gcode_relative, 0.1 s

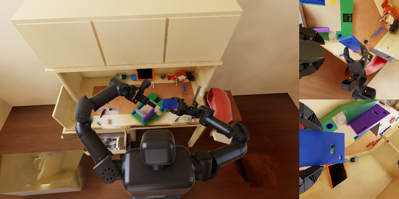R 538 -151 118, 61 69 -39, 64 -13 76, 86. L 451 -9 249, 6 -60 -80, -76 -54 35, 33. Camera -165 36 1249, 55 -2 -83, -5 -100 -1

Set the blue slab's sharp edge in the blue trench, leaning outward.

T1 G91 G1 X-12.2 Y4.8 Z1.4 A-2.0 B-4.2 C5.4 S44.1
T2 G91 G1 X1.0 Y-7.1 Z-9.5 A0.0 B0.0 C0.0 S34.0
